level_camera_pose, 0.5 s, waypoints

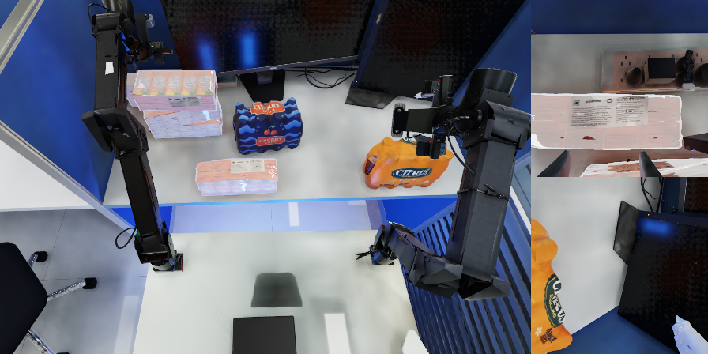R 371 520 443, -2 72 69, -3 -69 72, 88. L -348 611 744, -1 80 59, 100 -1 3, 42. Camera 828, 1 88 47, 100 -1 0
R593630361498572569497431572088 L413653436499580559600499503042

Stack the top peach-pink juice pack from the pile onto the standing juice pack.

R592630361498572570497430572088 L412652436497580559600500504042
